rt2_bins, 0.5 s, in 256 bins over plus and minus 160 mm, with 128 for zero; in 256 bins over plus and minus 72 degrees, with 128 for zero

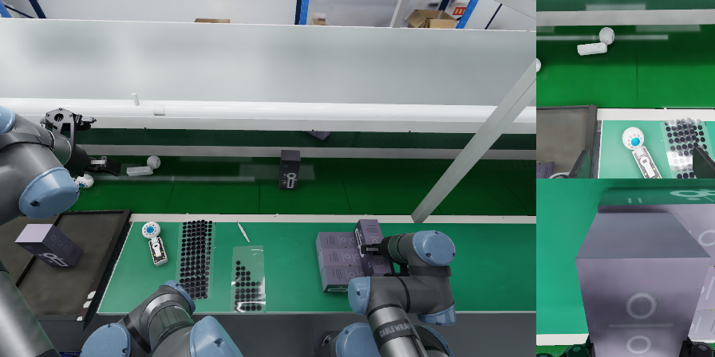R 288 -438 148, 43 0 -90, 0 100 0, 64. L 372 372 426, 49 3 -87, 3 -100 -2, 87. Camera -96 -56 932, 67 -3 -75, -1 -100 2

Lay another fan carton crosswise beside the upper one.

0 121 127 144 128 128 128 26 128 128 128 128 128 128 1
